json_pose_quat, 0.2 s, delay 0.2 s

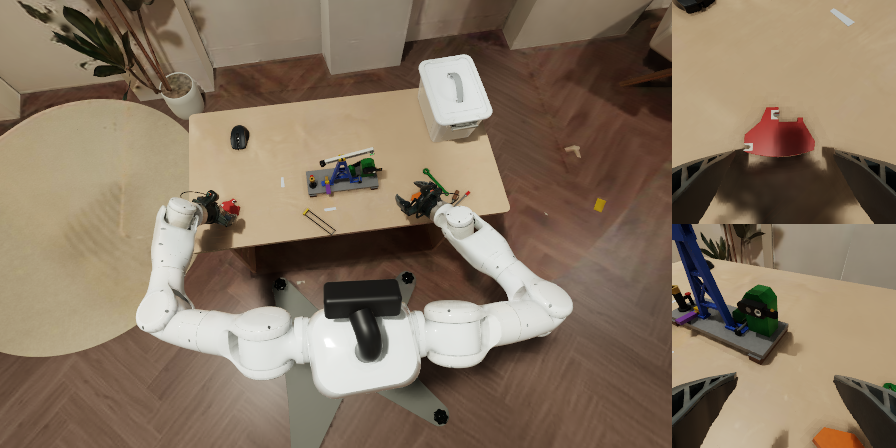R 493 -219 111, 72 47 -51, 53 -85 -3, 85. L 474 431 51, 41 -28 -87, -58 -82 -1, 81. Camera -32 48 1280, 33 -1 -94, -5 -100 0
{"right": {"position": [0.493, -0.219, 0.111], "rotation": [0.147, -0.837, -0.235, -0.472], "gripper": 0.085}, "left": {"position": [0.474, 0.431, 0.051], "rotation": [0.074, 0.920, -0.295, 0.248], "gripper": 0.081}}

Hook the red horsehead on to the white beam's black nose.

{"left": {"position": [0.475, 0.436, 0.051], "rotation": [0.074, 0.921, -0.292, 0.248], "gripper": 0.082}}
